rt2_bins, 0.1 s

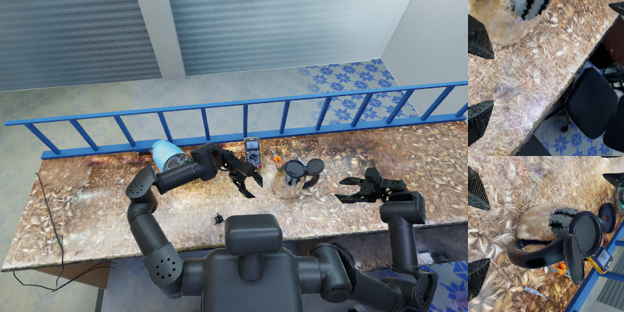R 386 -417 175, 40 62 -67, 86 -51 3, 62. L 388 -61 169, -28 -57 -77, -78 60 -17, 54. Camera -121 29 1226, 56 1 -83, -2 -100 -3

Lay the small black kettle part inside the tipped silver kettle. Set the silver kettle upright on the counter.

0 130 128 127 127 128 131 87 127 132 126 129 127 125 109
